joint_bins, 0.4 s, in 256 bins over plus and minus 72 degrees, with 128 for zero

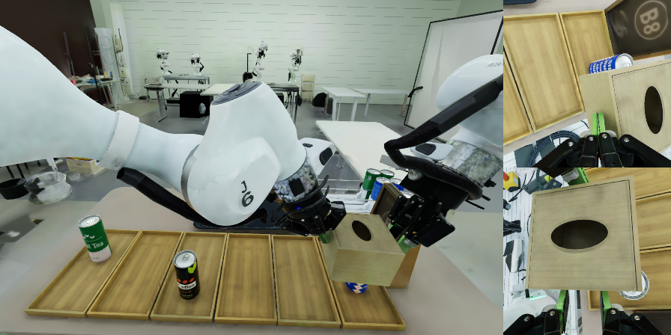R joints -29 -45 18 -149 38 84 -101, 274 -310 216, -18 50 -85, 96 -8 -26, 37. L joints -5 -9 -58 -126 -23 152 -40, 284 -167 220, 19 -49 -85, -18 -87 46, 1. Camera -85 -19 558, 90 1 -44, 2 -100 2

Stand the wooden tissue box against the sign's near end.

126 128 115 127 114 123 116 113 125 153 120 142 186 127 77 1
